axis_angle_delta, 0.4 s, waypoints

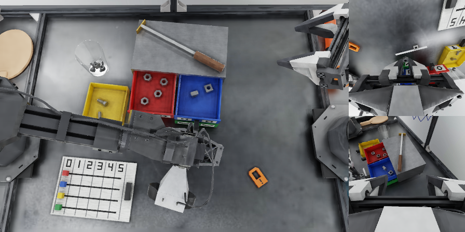R 141 -220 265, 40 68 -62, 87 -50 1, 76. L -15 -22 73, 22 -4 -97, 27 96 3, 18. Camera -127 -1 688, 29 1 -96, 0 -100 -1

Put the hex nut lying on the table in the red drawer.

right position: 0.0 0.0 0.0; rotation: -0.33 0.57 -0.75 0.1
left position: 5.0 4.4 6.2; rotation: 0.09 1.00 0.02 2.4; gripper: 0.0
